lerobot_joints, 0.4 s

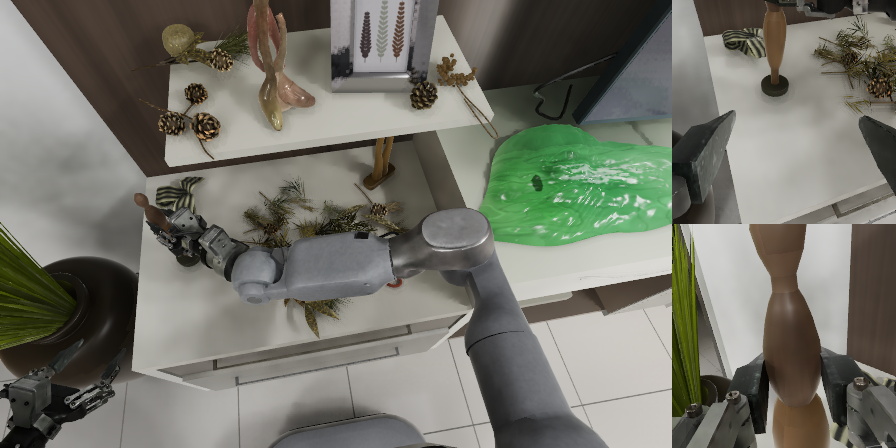R joints 16 84 -73 82 83 8 31, 577 330 210, 63 75 -17, 77 -64 0, 34. L joints -18 50 74 -133 -70 -2 25, 307 389 236, 85 -30 -43, -33 -94 0, 80. Camera 126 0 902, 48 -7 -88, -15 -99 0
{"right_j1.pos": 16.3, "right_j2.pos": 84.2, "right_j3.pos": -73.2, "right_j4.pos": 82.4, "right_j5.pos": 82.7, "right_j6.pos": 7.8, "right_j7.pos": 31.1, "right_grip.pos": 39, "left_j1.pos": -17.8, "left_j2.pos": 50.2, "left_j3.pos": 73.6, "left_j4.pos": -132.8, "left_j5.pos": -69.7, "left_j6.pos": -1.7, "left_j7.pos": 25.2, "left_grip.pos": 91}

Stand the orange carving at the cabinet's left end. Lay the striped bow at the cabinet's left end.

{"right_j1.pos": 13.8, "right_j2.pos": 84.1, "right_j3.pos": -71.6, "right_j4.pos": 81.3, "right_j5.pos": 80.4, "right_j6.pos": 6.9, "right_j7.pos": 29.9, "right_grip.pos": 71, "left_j1.pos": -17.5, "left_j2.pos": 51.8, "left_j3.pos": 73.5, "left_j4.pos": -132.2, "left_j5.pos": -69.6, "left_j6.pos": -2.6, "left_j7.pos": 27.8, "left_grip.pos": 91}
